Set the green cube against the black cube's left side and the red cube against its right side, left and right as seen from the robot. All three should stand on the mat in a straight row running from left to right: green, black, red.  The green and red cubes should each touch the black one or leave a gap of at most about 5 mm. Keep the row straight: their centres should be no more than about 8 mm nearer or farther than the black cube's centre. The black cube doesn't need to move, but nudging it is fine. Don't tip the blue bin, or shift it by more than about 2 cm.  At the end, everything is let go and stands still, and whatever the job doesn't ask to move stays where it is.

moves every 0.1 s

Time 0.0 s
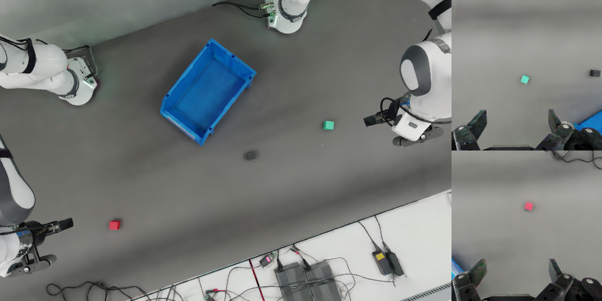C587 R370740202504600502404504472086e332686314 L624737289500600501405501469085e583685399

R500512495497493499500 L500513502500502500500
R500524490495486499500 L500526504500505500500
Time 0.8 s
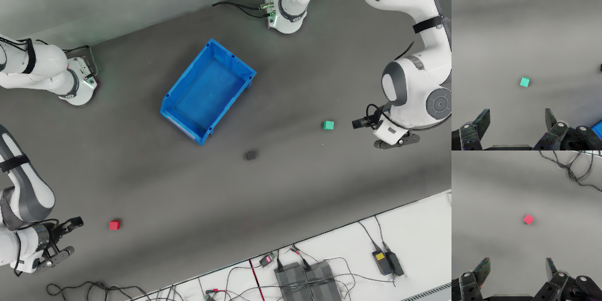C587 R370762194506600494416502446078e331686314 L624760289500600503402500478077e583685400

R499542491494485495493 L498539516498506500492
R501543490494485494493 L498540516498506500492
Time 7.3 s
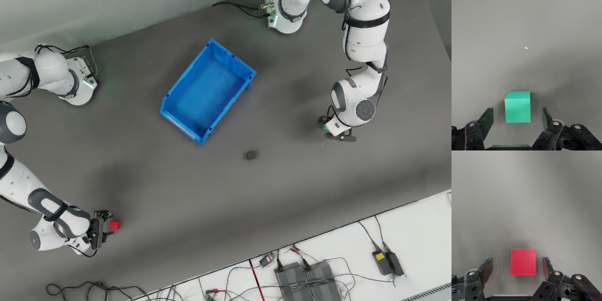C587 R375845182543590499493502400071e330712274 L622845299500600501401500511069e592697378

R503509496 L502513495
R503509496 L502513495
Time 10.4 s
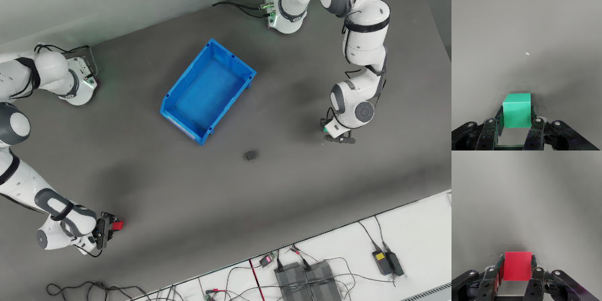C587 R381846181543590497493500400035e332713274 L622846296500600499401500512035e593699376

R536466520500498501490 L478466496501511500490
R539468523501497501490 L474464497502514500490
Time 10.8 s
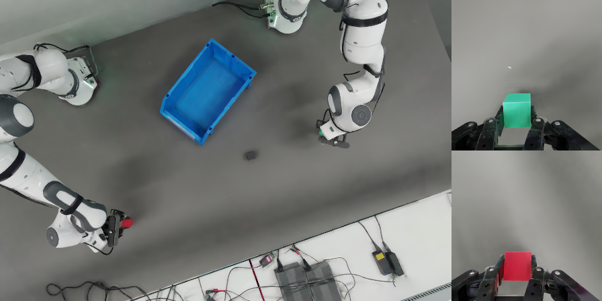C587 R394839186543590498496500400035e337710277 L614840292499600499403500524035e591697378

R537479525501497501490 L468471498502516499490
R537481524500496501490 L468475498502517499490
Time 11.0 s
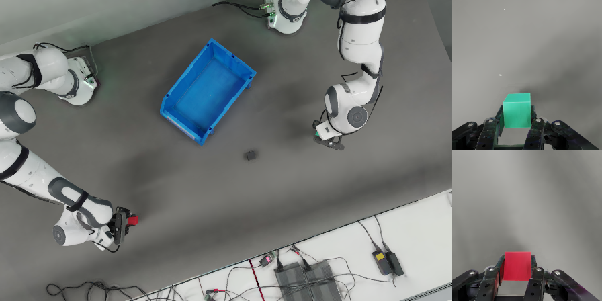C587 R401838189543590499497500400033e339709279 L610837290499600499405499532035e589696379

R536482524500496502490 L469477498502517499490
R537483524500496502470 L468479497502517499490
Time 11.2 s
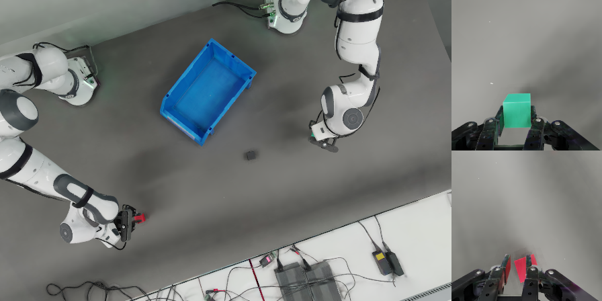C587 R408837192544590500499500400015e342709280 L605836288499600499408499540035e588695379

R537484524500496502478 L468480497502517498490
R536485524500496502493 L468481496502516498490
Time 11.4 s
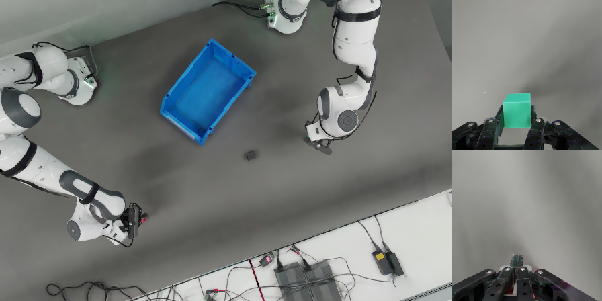C587 R415836195544590501500501400000e344708280 L600834286499600499412499547035e587695379

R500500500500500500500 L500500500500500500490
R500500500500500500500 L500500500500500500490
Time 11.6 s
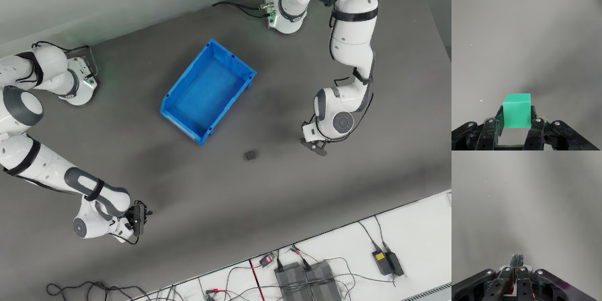C587 R418836196544590501501500400000e345708281 L597834285499600498413500550035e586695379

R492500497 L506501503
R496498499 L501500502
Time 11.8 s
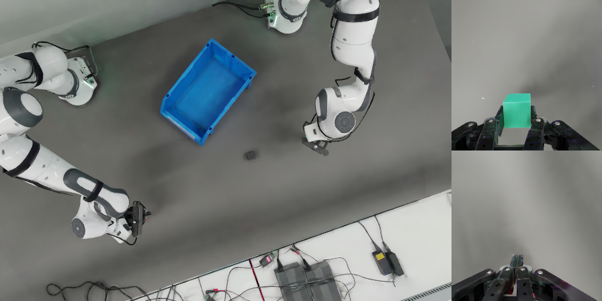C587 R417837196544590500500501400000e345709280 L599834285499600498413499549035e587696379

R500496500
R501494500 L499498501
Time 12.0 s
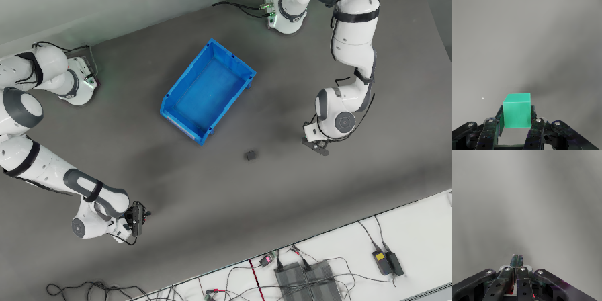C587 R417837196544590501500501400000e345709280 L599834285499600498413499549035e587696379

R500494500 L499498501
R500494500 L499498501
R500494500 L499498501
R487491496500499500540 L489498498500508500490
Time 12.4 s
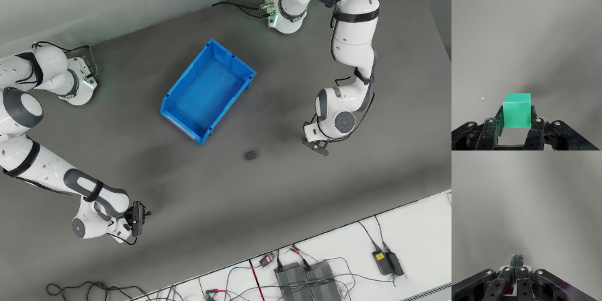C587 R417837196544590501500501400001e345709280 L599834285499600498413499549035e586696379

R474487491500500501540 L478498494500515500490
R461482488500500501540 L466497489501519500490
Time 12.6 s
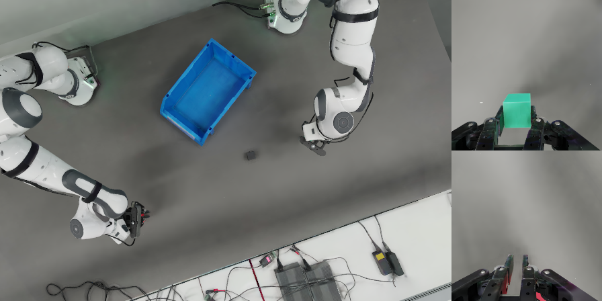C587 R414837194544590500498500400020e343709280 L596834284498600498417499556035e586696379

R453477487500499501540 L457497486501520499490
R457475492500498501540 L461498487501517499490
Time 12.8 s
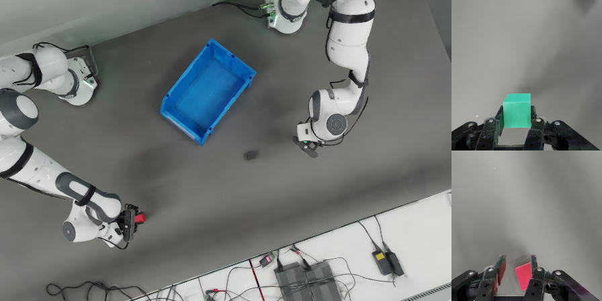C587 R408835190544590498496500400042e341708280 L589834282498600498423500564035e585696378

R463482497501497502530 L461498488502518498490
R469491501501497502519 L462497488502519498490
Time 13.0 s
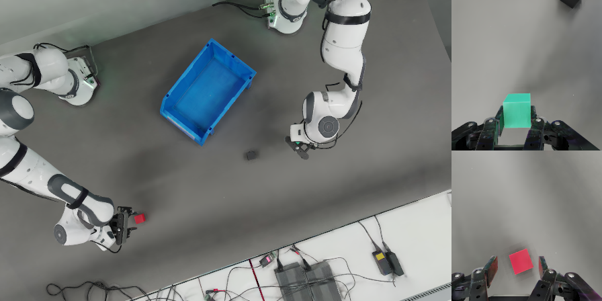C587 R403833188544590497496499400063e339707280 L583833280498600497429500570035e583697377

R477497505501497503507 L469497489502516498490
R483499507501497503500 L466496488502517498490
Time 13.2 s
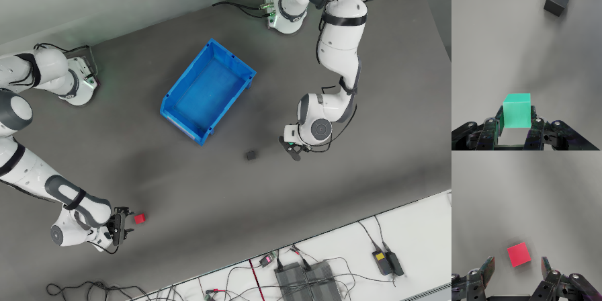C587 R400834188544590497495499400067e338707280 L577833278498600498435501576035e582697376

R489497508501496502500 L464495487503518498490
R492495507501496502500 L468496489503516498490
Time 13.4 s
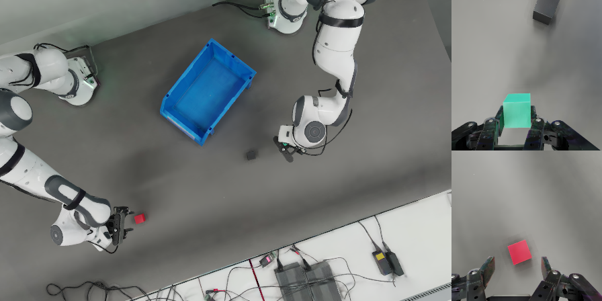C587 R400834188543590498495499400067e338707280 L571832276498600498442500581035e581698374

R492494506501496502500 L465496488502517498490
R492494506501497502500 L463498487502518498490
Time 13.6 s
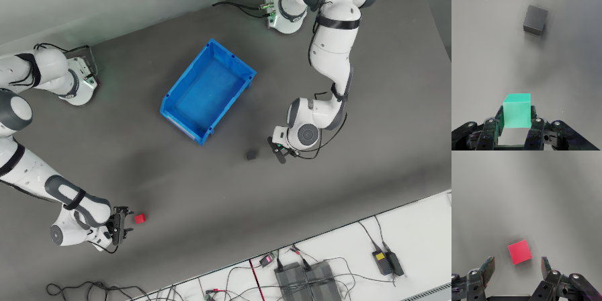C587 R400834188543590498496499400067e338707280 L566831274498600498449501586035e580699373

R493494506501497502500 L467499489502516498490
R493494506501497502500 L467501488502516498490
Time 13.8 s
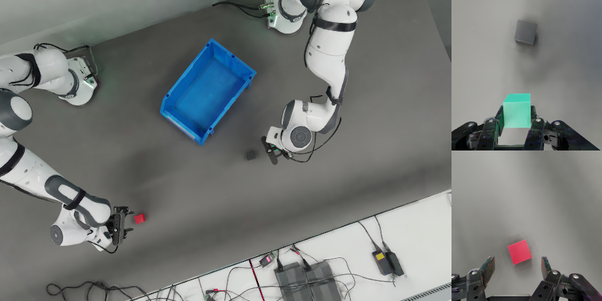C587 R400834188543590498496499400067e338707280 L560831272498600498456501590035e578700372

R493494506501497502500 L470503489502515498490
R493494506501497502500 L473504490502514498490
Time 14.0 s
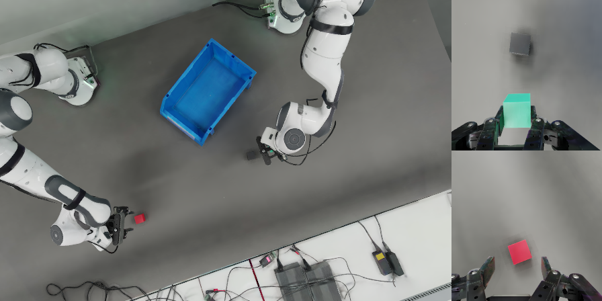C587 R399834188543590498496499400067e338707280 L555831271498600499463501593035e577701370

R493494506501497502500 L477505491502512498490
R493494506501498501500 L482506493502510498490
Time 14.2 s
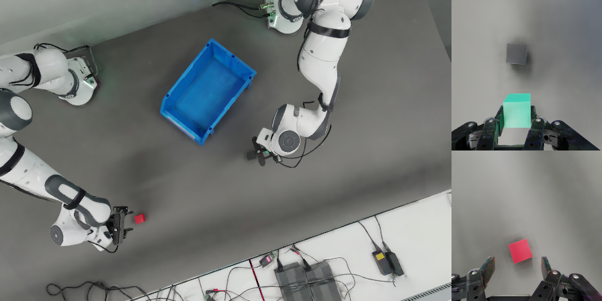C587 R399834188543590498497499400067e338707280 L552832269498600499468501595035e576703368

R494494505 L487507494502509498490
R495495504 L490506496502507498490
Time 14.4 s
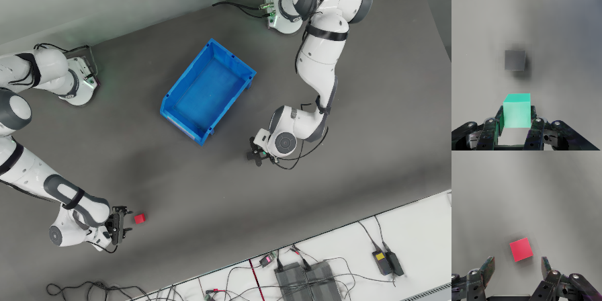C587 R398833189542591499498500400067e337706281 L549833268498600499472501596035e576704367

R497497504 L492506497502506498490
R498498504 L493505498502506498490
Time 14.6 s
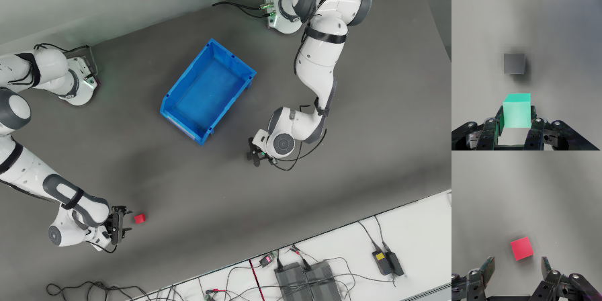C587 R398833189542591499498500400067e337706281 L548835268498600499474500597035e576705366

R499498503 L493504498501505498490
R499498502 L492504498501505498490
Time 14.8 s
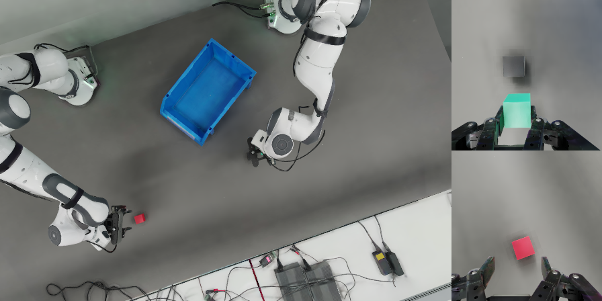C587 R398833189542591499498500400067e337706281 L547835267498600499476500597035e575706365

L494503499501504498490
L495502499501504498490
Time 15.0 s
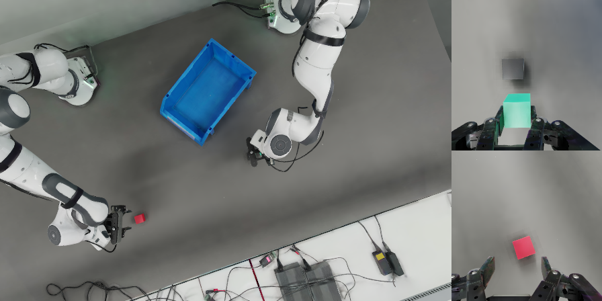C587 R398833190542591499498500400067e337705282 L546836267499600499477500597035e575706365

L498500500501503498490
L499499500
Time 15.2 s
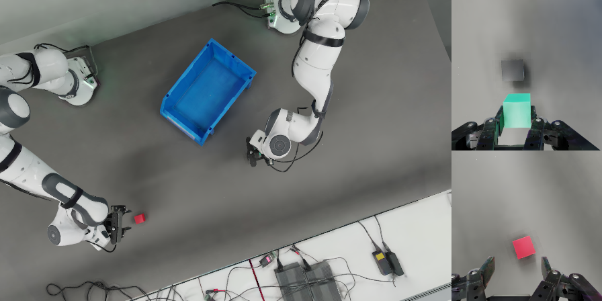C587 R397832190542591499498500400067e337705282 L546836267499600499478500598035e575707364

hold
hold
R504505493500493500500 L497499496
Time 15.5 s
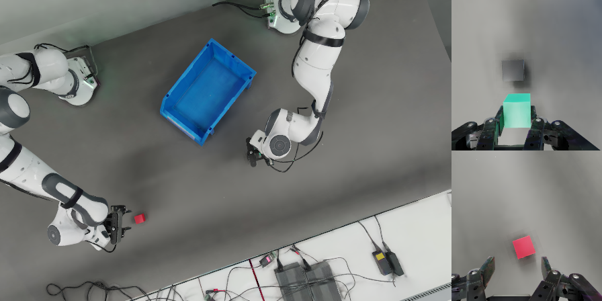C587 R397833190542591499499500400067e337705282 L546836267499600499479501598035e575707364

R507509487500487500500 L495499492502502498490
R512517487500483499507 L495509492502502498490
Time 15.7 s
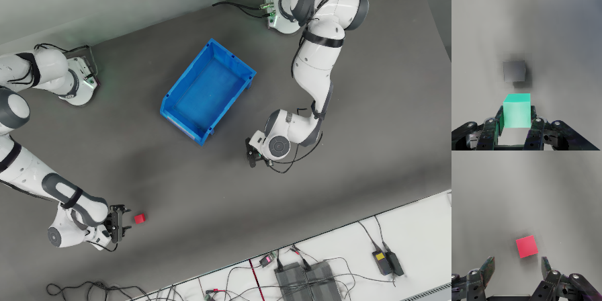C587 R397833191541591503506500400067e337706281 L546836266499600499479500598035e575708364

R517526486500481499507 L497520494502502498490
R519534488500481498510 L498526497
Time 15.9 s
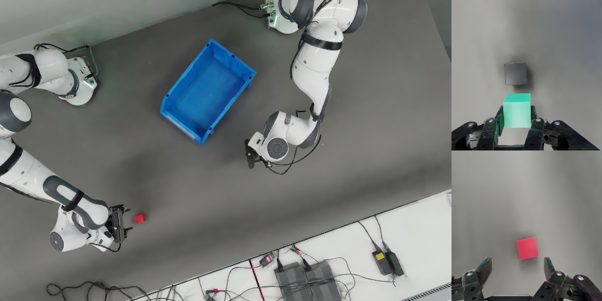C587 R398835190540591507516501401074e337708279 L545838265500600500480500598035e575709362

R520536490500483498500 L499526499
R519532490500486498500 L499521497500501499490
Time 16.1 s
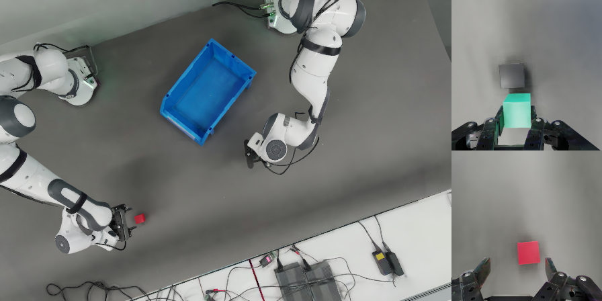C587 R400840191539591511525501403077e338712275 L545843266500600502481498598035e575712360

R517526490500491498500 L498514496
R515520490500494498500 L497508495
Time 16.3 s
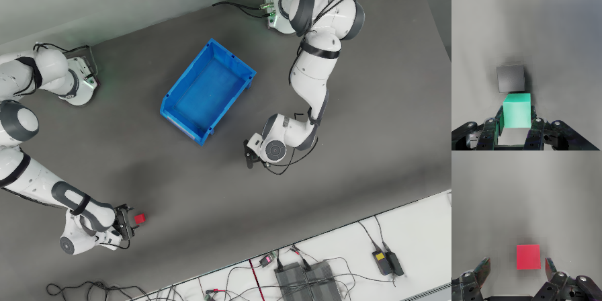C587 R401843191539591513529501404077e338715273 L544845265499600502481498598035e575713359

R513516490500496498500 L497504496
R512513491 L496503496
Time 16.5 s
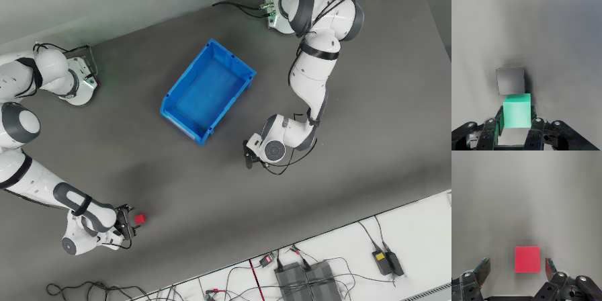C587 R402844191539591514531501405077e338716272 L543846265499600502482498598035e575714359

R512512492 L496502496
R512511492 L496503496
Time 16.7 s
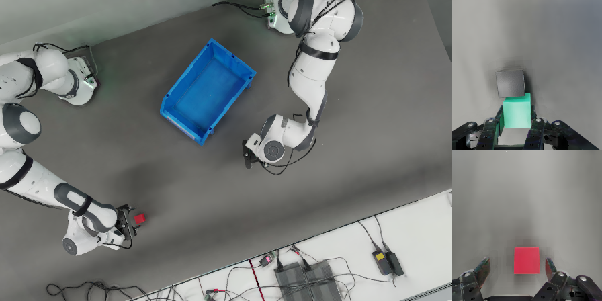C587 R402845191539591514531501405077e338717272 L543846265499600502482498598035e574714358

R511511492 L496503496
R511510492 L498504496
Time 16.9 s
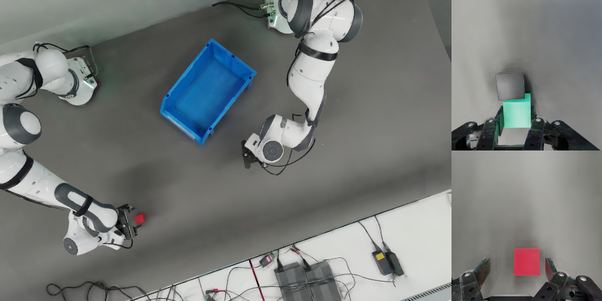C587 R402845191539591514531501405077e339717272 L542846265499600502483498598035e574714358

R510510492 L499504496
R510509491499500499460 L500504496
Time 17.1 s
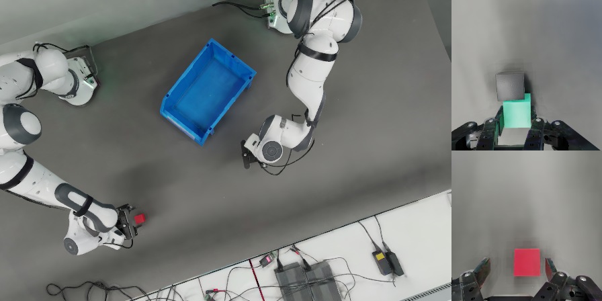C587 R403846191539591514531502405076e339717271 L541846265499600502483498599035e574715358

R509508491499500499460 L501505496499499498490
R509508491499500499460 L501504497499499498490
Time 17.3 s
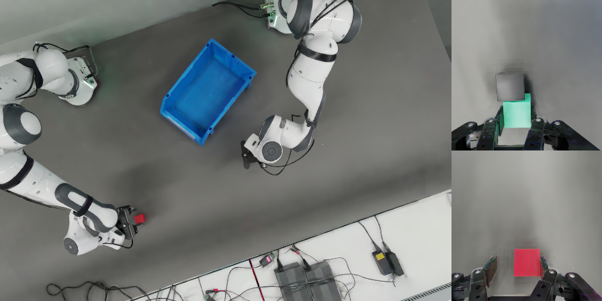C587 R403846191539591514531502405053e339717271 L541847265499600502483498599035e574715358

R509508491499500499460 L501503497499498498490
R509508491499500499460 L501502497499498498490
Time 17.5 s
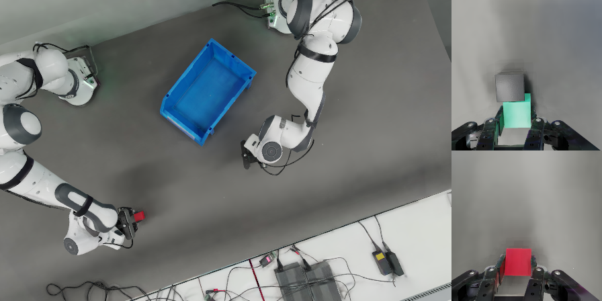C587 R403846191539591514531502405035e339718271 L541847265499600502483498599035e574715357

R509508491499500499466 L502501497499498498490
R509508492499500499466 L502501497499499498490
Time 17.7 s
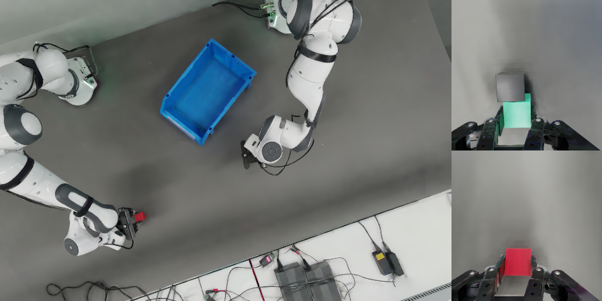C587 R403846190539591514532501405035e339718271 L541847265499600502483498598035e574715357

R507508494499500499466 L502501497499499498490
R506508495 L501501497499499498490
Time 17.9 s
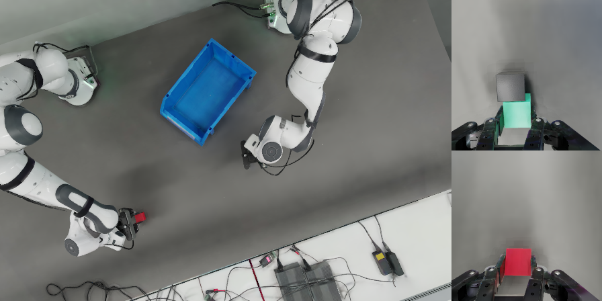C587 R404846190540591514532501405035e339718271 L541847265499600502483498598035e574715357

R505508496 L501501498499499498490
R505508496 L501501498499499498490
R505508496 L502501498499499498490
R505508496 L502501498499499498490
R505508496 L502501498499499498490
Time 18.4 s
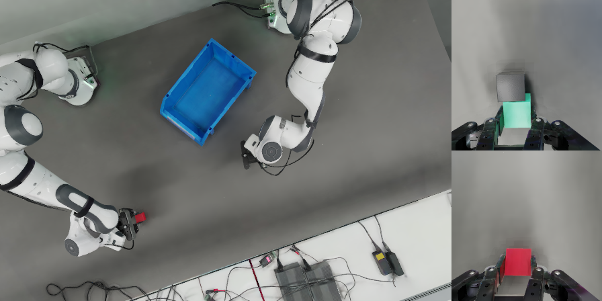C587 R404846189540591514532501405035e339718271 L541847265499600502483498598035e574715357

R504508497 L502501498499499498490
R504508497 L502501498499499498490
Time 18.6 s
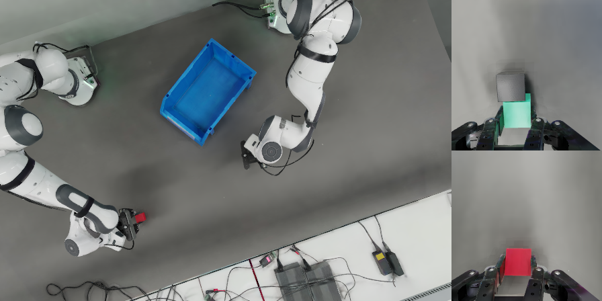C587 R404846189540591514532501405035e339719271 L541847265499600502483498598035e574715357

R504508497 L501501498
R504508497 L501501498
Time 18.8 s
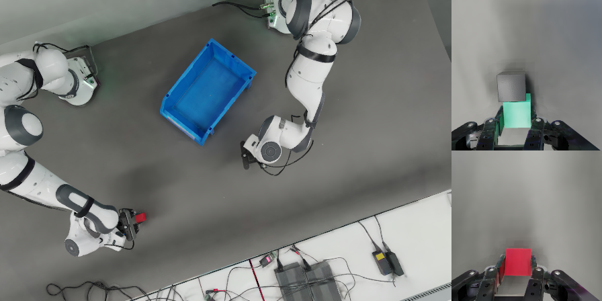C587 R404846189540591514532501405035e339719271 L541847264500600502482498598035e573715357

R504508498
R503508498
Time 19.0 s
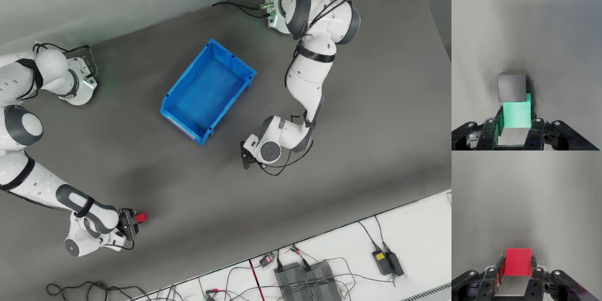C587 R404846189540591514532501405035e339719271 L541847264500600502482499598035e573715357

R503508498
R503508498
R503508498 L501501500499499499521
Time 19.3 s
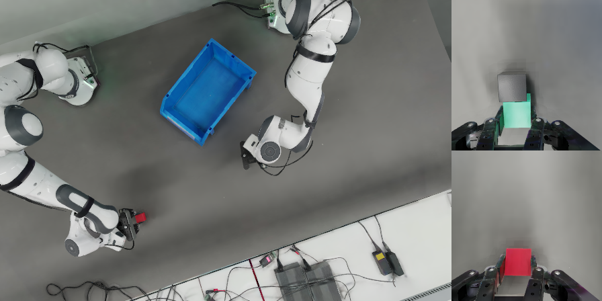C587 R404846189540591514532501405035e339719271 L541847264500600501482499598035e573715357

R503508498 L501501500499499499521
R503508498 L501501500500500500521
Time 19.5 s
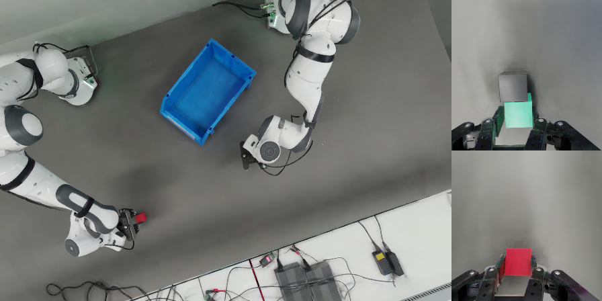C587 R404846189540591514532501405035e339719271 L541847264501600501482499598047e573715357

R503508498 L501501501500500500515
R503508498
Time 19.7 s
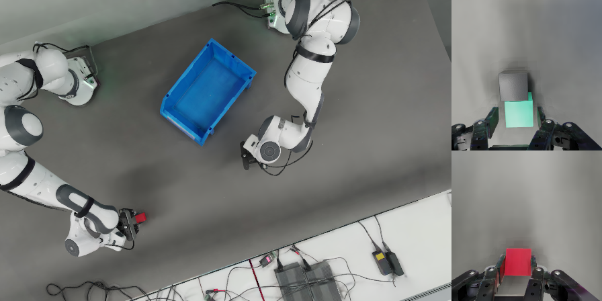C587 R404846189540591514532501405035e339719271 L542848264501600501481499598056e573716357

R503508498
R503508498 L499499501
R503508498 L498499501
R503508498 L498499501
R503508498 L498499501
R503508498 L499499501
R503508498 L499499501
R508496501 L504486502500500500506
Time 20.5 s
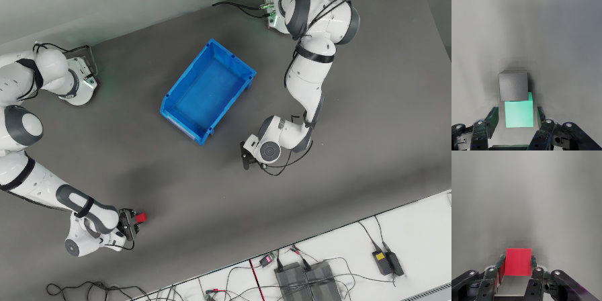C587 R404846189540591514532501405035e339719271 L542848264501600501481499598056e573716357

R513484503 L509473502500500500506
R524477509 L519462503500500500512
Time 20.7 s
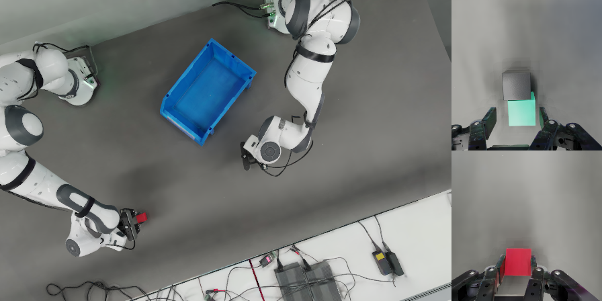C587 R406845189540590514532500405035e339719271 L542846263501600500481501598062e573715358

R532472514 L528454506501500500506
R536468519 L535450509502501501506
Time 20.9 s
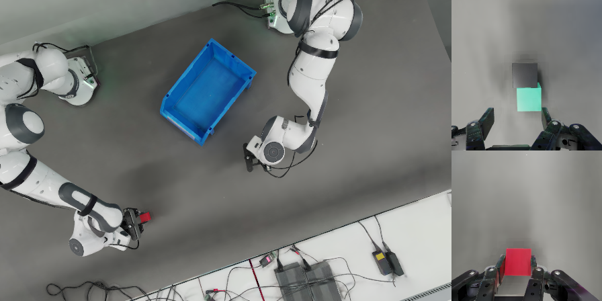C587 R412842191541590514533500406035e341718272 L547841261503600499480502598068e574713359

R538470522500503502490 L540457512503501501517
R537474525501504502490 L541466515503501502517
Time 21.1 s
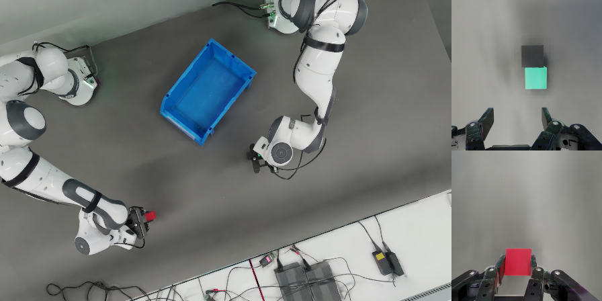C587 R419838193541590514533500406035e343716273 L554835259504600498480503598075e576710362

R535478526501504502490 L541474516503501503516
R521485521500503502490 L527482518503501504500
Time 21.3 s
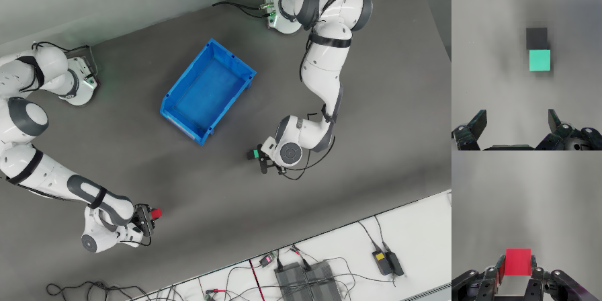C587 R426836196541590514532500405035e346715275 L561832259504600498480503598085e578708363

R520487520500503502490 L527486517503501504500
R522488521499504502490 L529488516504502504500
